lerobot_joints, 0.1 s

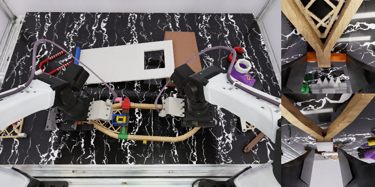R joints 29 94 59 -62 11 -55, 225 -248 64, 0 -23 -97, 100 -8 1, 45. L joints -25 93 52 -44 13 69, 241 193 21, -2 -23 -97, -100 8 0, 71. Camera -10 -11 724, 45 -1 -89, 0 -100 1
{"right_j1.pos": 28.9, "right_j2.pos": 93.9, "right_j3.pos": 59.1, "right_j4.pos": -61.9, "right_j5.pos": 10.5, "right_j6.pos": -55.4, "right_grip.pos": 53, "left_j1.pos": -25.1, "left_j2.pos": 93.2, "left_j3.pos": 51.6, "left_j4.pos": -43.9, "left_j5.pos": 12.6, "left_j6.pos": 69.3, "left_grip.pos": 83}

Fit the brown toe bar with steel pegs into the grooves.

{"right_j1.pos": 24.7, "right_j2.pos": 90.3, "right_j3.pos": 62.5, "right_j4.pos": -68.7, "right_j5.pos": 8.5, "right_j6.pos": -44.8, "right_grip.pos": 53, "left_j1.pos": -25.1, "left_j2.pos": 93.2, "left_j3.pos": 51.6, "left_j4.pos": -43.9, "left_j5.pos": 12.6, "left_j6.pos": 69.3, "left_grip.pos": 64}
